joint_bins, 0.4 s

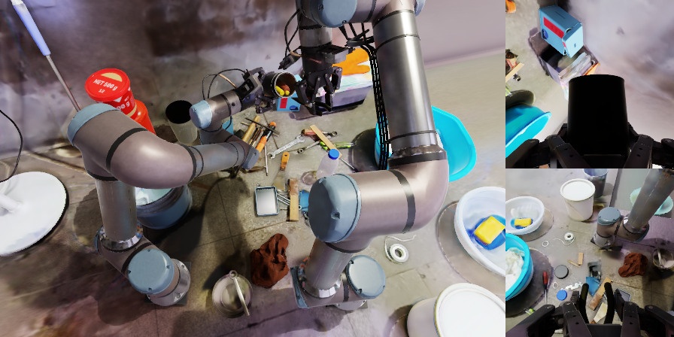R joints 98 -80 56 -42 -100 -21, 401 -160 469, -37 -23 -90, -52 85 0, 53. L joints 55 -69 114 -217 -107 53, 604 -48 358, 61 -78 -12, 56 31 77, 78. Camera -146 29 1061, 50 -1 -86, 2 -100 2

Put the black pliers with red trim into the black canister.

128 129 125 131 129 131 39 127 128 128 128 127 134 108
